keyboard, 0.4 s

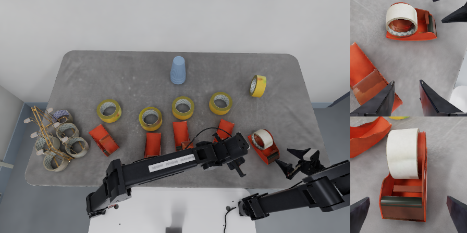R 476 826 201, -53 58 62, 82 17 55, 86. L 237 723 188, 60 75 27, 45 -5 -89, 27. Camera 907, 1 91 42, 100 -1 0

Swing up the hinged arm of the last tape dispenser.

R> d4 f25 s33 i9 e6 l3 z2 L> d58 f6 s7 k4 l7
